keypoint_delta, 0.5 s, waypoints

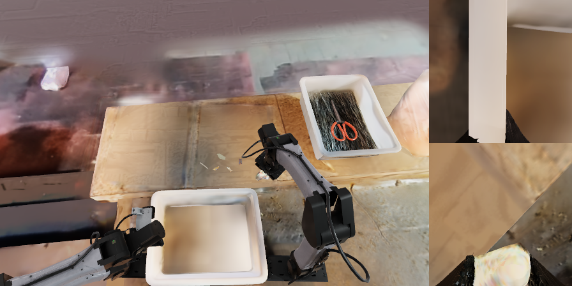R 192 840 315, 4 100 3, 69 -1 -72, 44. L -241 879 103, 11 92 37, 99 -14 6, 13. Camera 922, -2 88 47, 100 2 0

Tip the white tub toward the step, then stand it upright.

R452445462480474552472498592 L498466516500505482525503483
